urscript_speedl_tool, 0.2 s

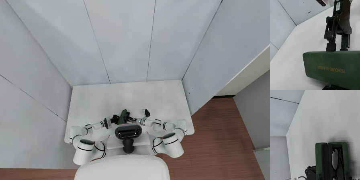R -89 1307 408, -79 53 31, 49 85 -20, 54. L -158 1351 435, 72 51 47, 19 50 -84, 0. Camera 1363, -1 88 48, 100 1 0

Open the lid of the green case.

speedl(in_tool([-0.002, -0.027, -0.024, -0.60, -0.01, -0.01]), a=5) # right
rq_move(23) # right
speedl(in_tool([0.000, -0.003, -0.003, 0.01, 0.05, -0.01]), a=5) # left
rq_move(255) # left
